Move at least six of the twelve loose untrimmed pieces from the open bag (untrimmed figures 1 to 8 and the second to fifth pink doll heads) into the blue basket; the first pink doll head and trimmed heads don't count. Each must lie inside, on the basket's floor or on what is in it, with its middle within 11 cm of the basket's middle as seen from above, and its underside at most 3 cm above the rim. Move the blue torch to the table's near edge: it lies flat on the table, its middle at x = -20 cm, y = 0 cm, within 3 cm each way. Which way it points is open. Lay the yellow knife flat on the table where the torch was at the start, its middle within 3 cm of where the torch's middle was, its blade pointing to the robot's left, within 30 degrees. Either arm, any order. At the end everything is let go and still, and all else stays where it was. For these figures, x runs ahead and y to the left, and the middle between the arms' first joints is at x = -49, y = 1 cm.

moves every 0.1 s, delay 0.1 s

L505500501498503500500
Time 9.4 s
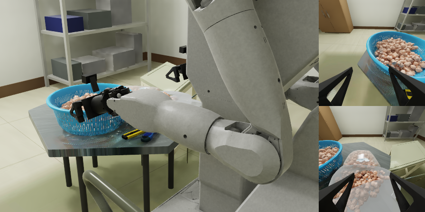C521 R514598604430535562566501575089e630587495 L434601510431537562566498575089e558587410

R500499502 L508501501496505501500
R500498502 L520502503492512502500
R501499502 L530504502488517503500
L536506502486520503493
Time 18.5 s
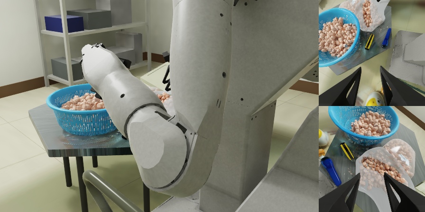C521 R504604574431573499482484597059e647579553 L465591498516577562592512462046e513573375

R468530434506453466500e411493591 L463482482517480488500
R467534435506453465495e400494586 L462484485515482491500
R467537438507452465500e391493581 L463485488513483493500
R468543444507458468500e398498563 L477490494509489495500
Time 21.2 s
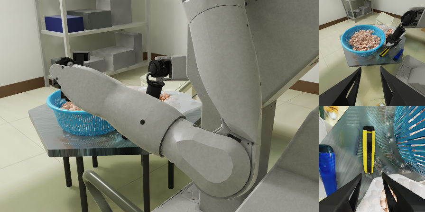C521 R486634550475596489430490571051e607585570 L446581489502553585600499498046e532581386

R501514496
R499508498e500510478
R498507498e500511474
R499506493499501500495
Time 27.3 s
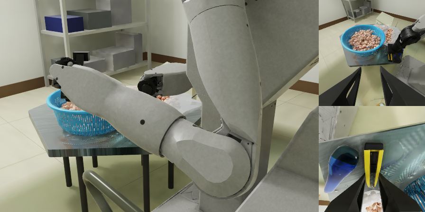C521 R488639536497598517401495512031e587583574 L446581489502553585600499498046e532581386

R497501503501500501505
R498501502
R498501502
R498501502
R497501502
R497501502
R497501502
R500493500
R503486497
R506481495499497501500
R507478494497494500500
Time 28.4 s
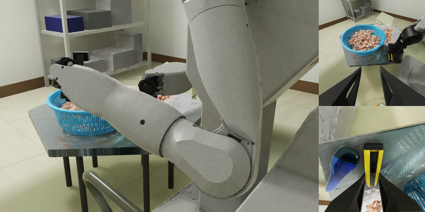C521 R488637535495598518401493511031e587583575 L446581489502553585600499498046e532581386

R506481500496484499500
R504482503495476499500e502482528
R502485506497472500500e501478533
R500487510500471501500
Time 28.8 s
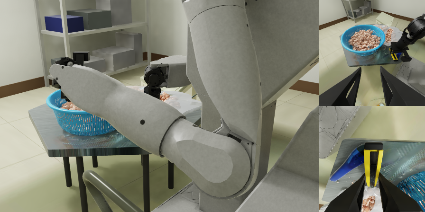C521 R491631533493599509401494486031e589579581 L446581489502553585600499498046e532581386

R499489509503471502500
R501491505504471503500
R501493503505470503500
R501494504506471503500e497479523
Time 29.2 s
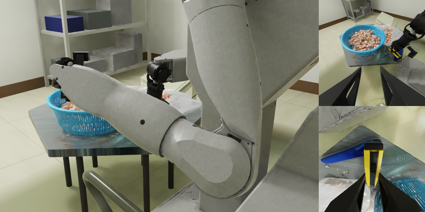C521 R491629535486599507416492446031e589572591 L446581489502553585600499498046e532581386

R500494506505471504500e498478524
R498492507504470504500
R499493509503471504500
R500495507502471504500
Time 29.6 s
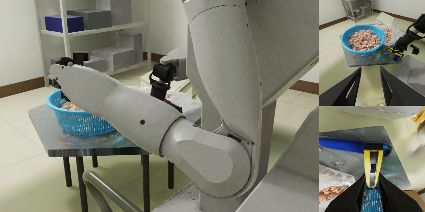C521 R491628535477597503448491415031e589564599 L446581489502553585600499498046e532581386

R501496505502470504500
R501496506502471505500
R500495506502471505500e508483514
R501496507502471504500e505482513
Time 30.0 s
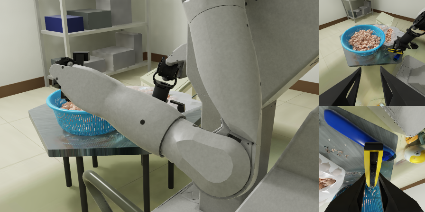C521 R492628535472596492490489401031e590556606 L446581489502553585600499498046e532581386

R502498506502471504500
R501498506502471504500
R498497509503473505500
R495496510503475505500
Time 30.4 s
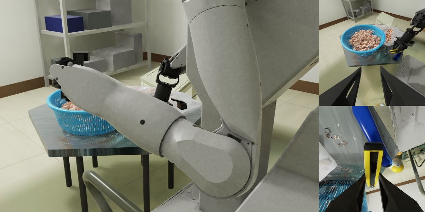C521 R494628534473594478534488407031e591549611 L446581489502553585600499498046e532581386

R494502509502481504500
R493508507502487503500e494496502
R494516505502491502500e498508496
R500525497500493500500
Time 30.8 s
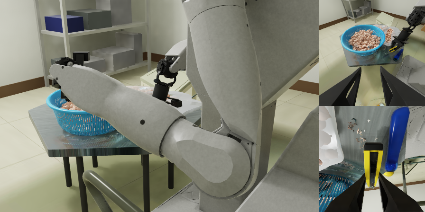C521 R491630539474593475556494418031e587542615 L446581489502553585600499498046e532581386

R505526493499496499500
R498518496
R495507498500500501514
R497503499501500501511e502507496
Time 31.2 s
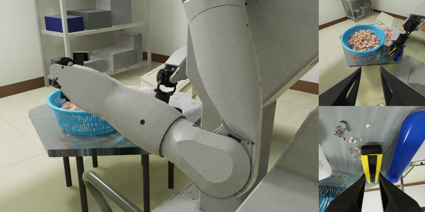C521 R494639537477593472560491421033e586545613 L446581489502553585600499498046e532581386

R497500500501500501507e503505497
hold
R502501499
hold
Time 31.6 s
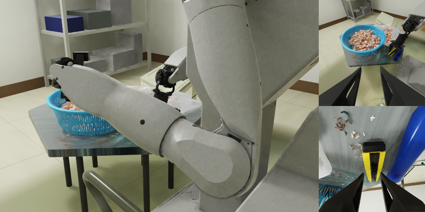C521 R492639537476593472561492421041e586546612 L446581489502553585600499498046e532581386

hold
hold
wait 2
R500492500
R500485500
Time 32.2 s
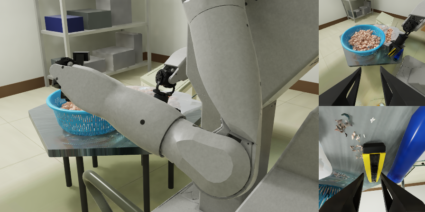C521 R492639537476593473561493421041e586546612 L446581489502553585600499498046e532581386

R499471501
R499463505
R497466512502508500500
R498475514503516499500
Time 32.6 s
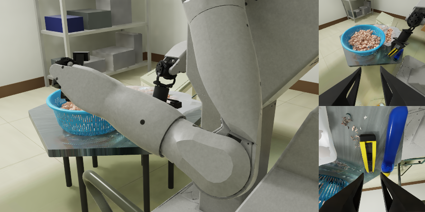C521 R492628537476593473559492420041e588544614 L446581489502553585600499498046e532581386

R503482514503522497500
R513489512502525493500
R510486519503528494500
R503481529505531495500
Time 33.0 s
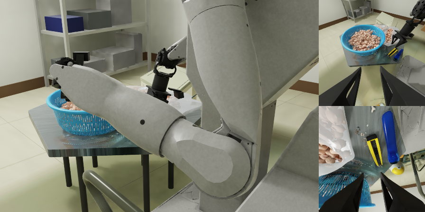C521 R492620544474596486532495405041e593546613 L446581489502553585600499498046e532581386

R505482543504532495500e507483510
R511486551501533493500e508471517
R511487570501531493500e516465519
R504484584502529496500
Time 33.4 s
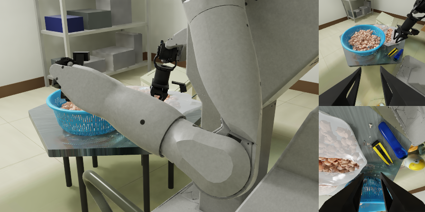C521 R495616556480598497494495400041e597544614 L446581489502553585600499498046e532581386

R507492583501525496495
R511497574499523496495
R514501568498522495495
R512498570499523496500
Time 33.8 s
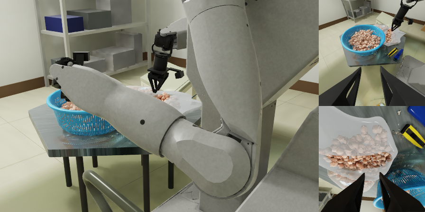C521 R497612587486599503460497408036e604534619 L446581489502553585600499498046e532581386

R510497570500522496500e510482506
R509495570500522496500e506484506
R506495558500518497500
R504497545500515498500
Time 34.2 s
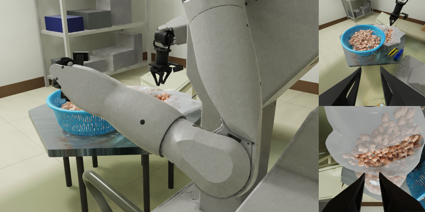C521 R500611613494600504435499424035e608529621 L446581489502553585600499498046e532581386

R503507524500508499500
R502516510
R501518502
R500517498
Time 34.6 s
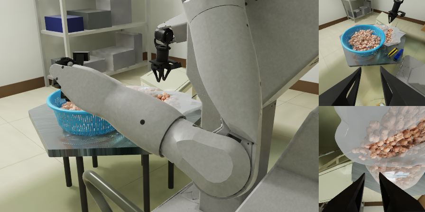C521 R502613623495600506427500432035e608528621 L446581489502553585600499498046e532581386

R499511498
R499507499
R499503500
hold
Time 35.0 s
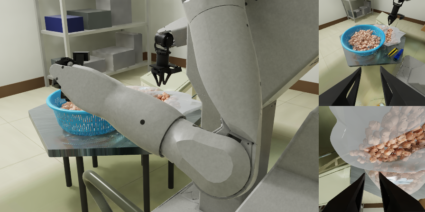C521 R502617623496600505427500431035e608530620 L446581489502553585600499498046e532581386

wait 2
R503502494500500500495
R508502489500500500495
R510509487
R509515489
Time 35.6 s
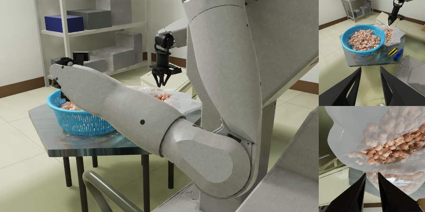C521 R502618619495600505427500431030e608531620 L446581489502553585600499498046e532581386

R508517497
R505515499
R501512501
R500512501
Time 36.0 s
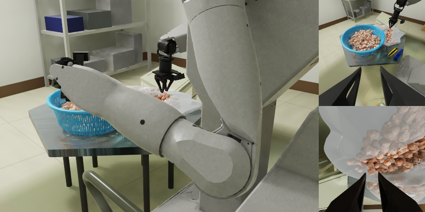C521 R505624618496600505427500431030e609532619 L446581489502553585600499498046e532581386

R499511499
R499510498
R500506498500500500495
R501503500500500500495
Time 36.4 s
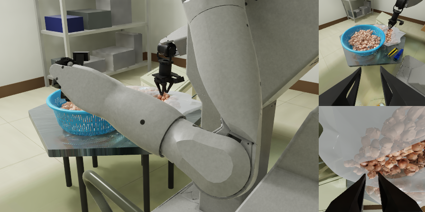C521 R504627618495600505427500431029e608534619 L446581489502553585600499498046e532581386

R502503501500501500491
R502503501500501500491
R502503500500500500491
R501503499500500500491
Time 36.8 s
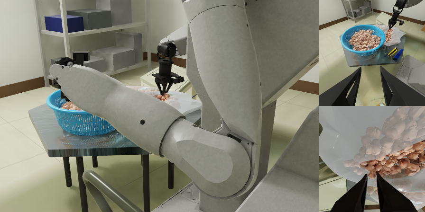C521 R504627618495600505427500432022e608534619 L446581489502553585600499498046e532581386

R501502499500500500495
R501502499500500500495
R501502499500500500495
R501502500500500500505
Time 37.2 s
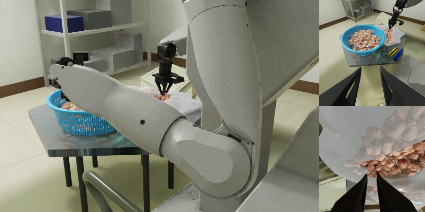C521 R504627618495600505427500431022e608534619 L446581489502553585600499498046e532581386

R501502499
R501502499
R501502500
R501502499
R501502499
R501502499
R501494499
R500486499
R492468496
R483453491
R462451486
R446457480
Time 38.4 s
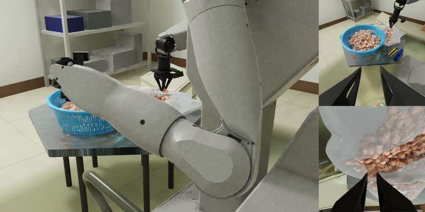C521 R502618615497600504427501432022e606532620 L446581489502553585600499498046e532581386

R437468470
R435471464
R437475465
R438479469e440512488
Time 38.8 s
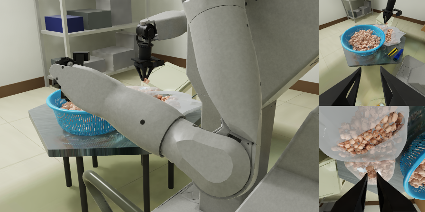C521 R480605604496600505427500432022e588532620 L446581489502553585600499498046e532581386

R437487468e438514483
R434493465
R434499461e432508475
R430499460e429506470
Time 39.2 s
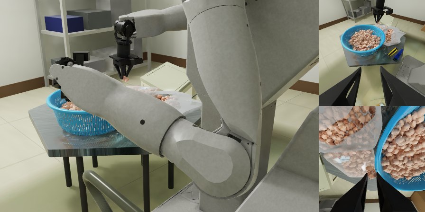C521 R458601594495600506427500432022e567536614 L446581489502553585600499498046e532581386

R427499459e426503464
R423498458e423500458
R428505461e429501456
R433514464e434503453
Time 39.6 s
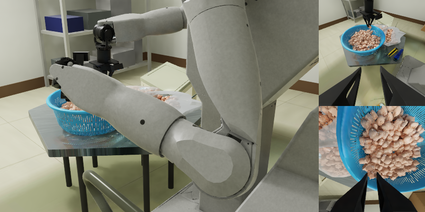C521 R439604583496600505427501432022e547539603 L446581489502553585600499498046e532581386

R450526471e451508458
R466535479e465512464
R484530487e482511477
R498523492
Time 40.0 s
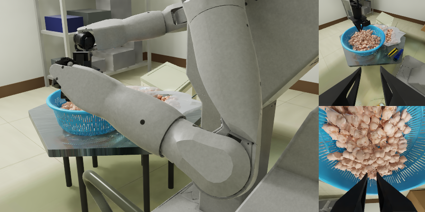C521 R422611574494600505427499432022e532540591 L446581489502553585600499498046e532581386

R503509503500500499514
R504505505500501499511
R504503504500500498507
R502500503
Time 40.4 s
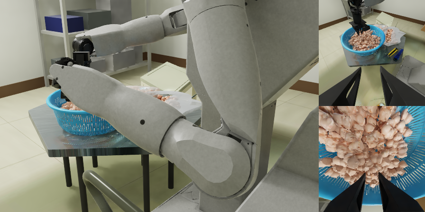C521 R422615573494600505427499431032e530542588 L446581489502553585600499498046e532581386

R501498502
R501498503
R501498502
R501499502
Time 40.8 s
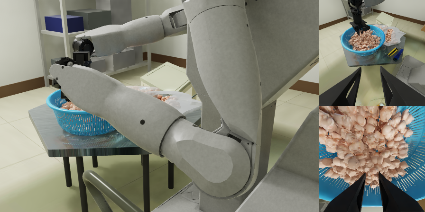C521 R422616573495600504427499431032e530542588 L446581489502553585600499498046e532581386

R501500502
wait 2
R504492501
R506484501
R519472504501500501513
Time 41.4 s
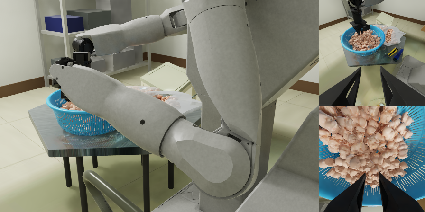C521 R423614573496600505428500431032e532542590 L446581489502553585600499498046e532581386

R527464504500499502513
R546470506499492502500
R558481507499487501500
R573494508499485500495e566495540
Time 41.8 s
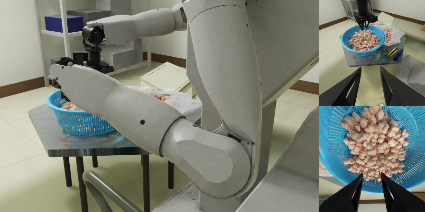C521 R435602574495600505432500427044e542539600 L446581489502553585600499498046e532581386

R583500506499484500495e574495538
R589503504499483500491e581493535
R594501503499481501494e586490533
R590504504499481501494e584488528
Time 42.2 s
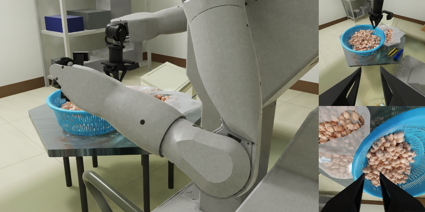C521 R457602577495600505445501417036e562537611 L446581489502553585600499498046e532581386

R588509503499482500500e582488522
R574525502499487500500e567496513
R558539501499492500500e552504505
R536543499498497499500e530510498
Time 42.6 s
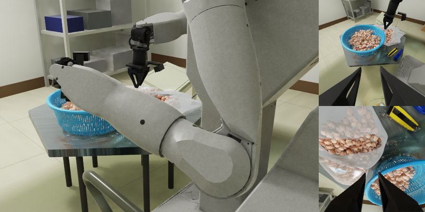C521 R480606579493600505460501408031e581536618 L446581489502553585600499498046e532581386

R514536497
R497520492
R493511494
R495507495
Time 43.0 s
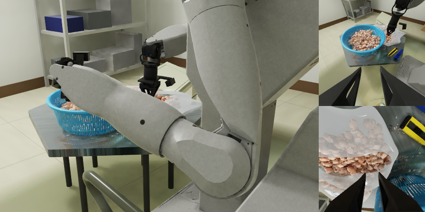C521 R489621580495600504461502408031e589539617 L446581489502553585600499498046e532581386

R497506496
R498503495
R497501494
R497500495
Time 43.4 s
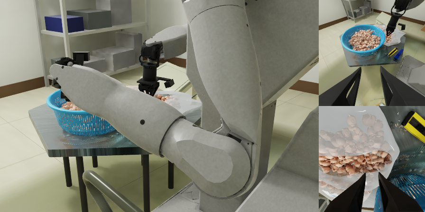C521 R488622580495600504461502408031e588540616 L446581489502553585600499498046e532581386

R497500495
R498500497
R499500498
hold
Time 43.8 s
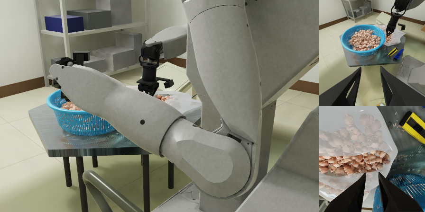C521 R487622579494600503461500408031e588540616 L446581489502553585600499498046e532581386

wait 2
R505505497
R510511495
R512519494
R513524493
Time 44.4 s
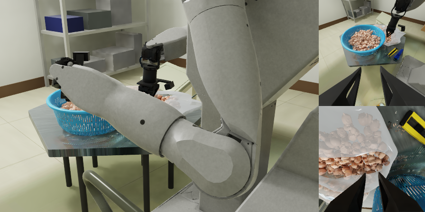C521 R488624578493600503462500408031e589541616 L446581489502553585600499498046e532581386

R509522497
R504517500
R501514502
R500513501
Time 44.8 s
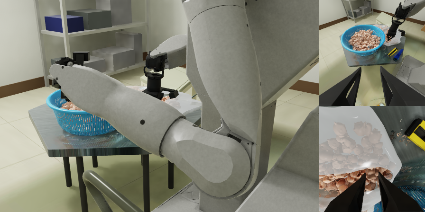C521 R492633576495600502462500408031e591544614 L446581489502553585600499498046e532581386

R499512499
R500512501
R503511500500501499495
R504506499500500499495
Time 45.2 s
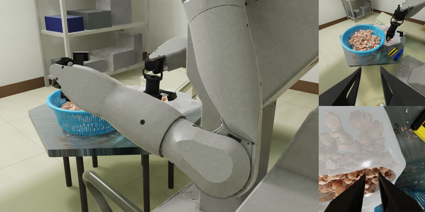C521 R490635577493600503462500408031e590545613 L446581489502553585600499498046e532581386

R504506500500500499491
R504506500500501499491
R505507499500501499491
R505507498500500499491
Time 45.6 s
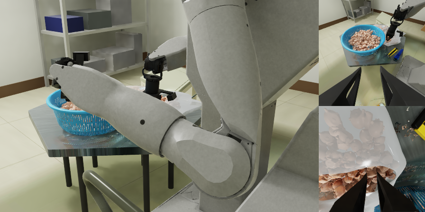C521 R490634577492600503461500408023e590545613 L446581489502553585600499498046e532581386

R505507499499500499495
R505506499499500499495
R505507498499501499495
R505507498500501499505
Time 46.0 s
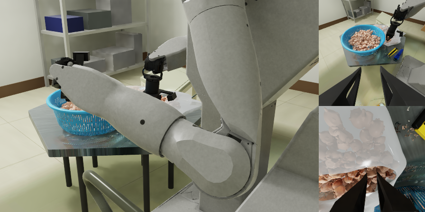C521 R490634577492600503462500408023e590545613 L446581489502553585600499498046e532581386

R505507498
R505507498
R505506499
R505506498
R505507498
R505507498
R504499499
R502492500
R500471501
R498451501
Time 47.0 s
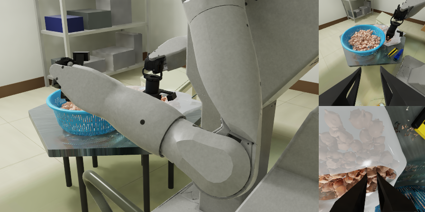C521 R490633578493600504460501408023e590545614 L446581489502553585600499498046e532581386

R494437497
R490435502
R474443507
R461451508
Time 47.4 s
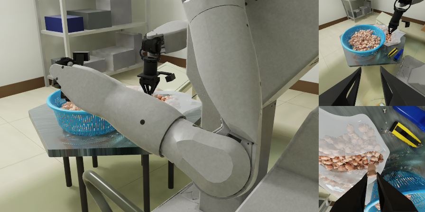C521 R488612576495600502461500408023e587537617 L446581489502553585600499498046e532581386

R446472507
R434488501
R429497501e434494487
R430500500e434491484
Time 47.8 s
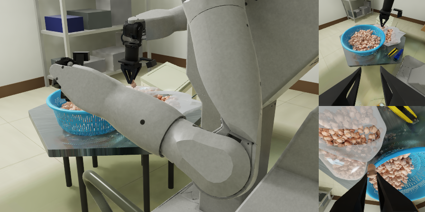C521 R467601580493600504460501408023e571533616 L446581489502553585600499498046e532581386

R429499503
R425496505e435492474
R434506503e441495472
R444516502e448499470
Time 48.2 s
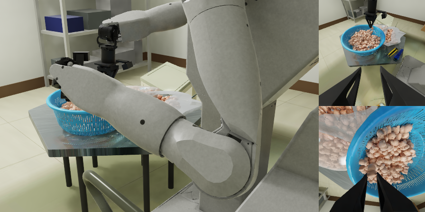C521 R443603581494600503460500408023e550532609 L446581489502553585600499498046e532581386

R464526500e465506475
R484533497
R497528496
R502522502
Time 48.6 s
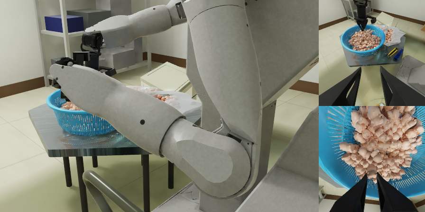C521 R428611580492600503461499408023e537533600 L446581489502553585600499498046e532581386

R500500500500500500500
R500500500
R502502498
R501502500
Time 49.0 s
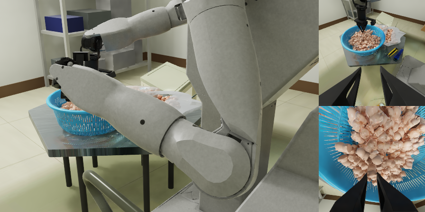C521 R428612579492600503462500408023e536534599 L446581489502553585600499498046e532581386

R501501501
R502501501
R502501501
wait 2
R500504501500500500514
R500506501500500500511
R500505500500500500507
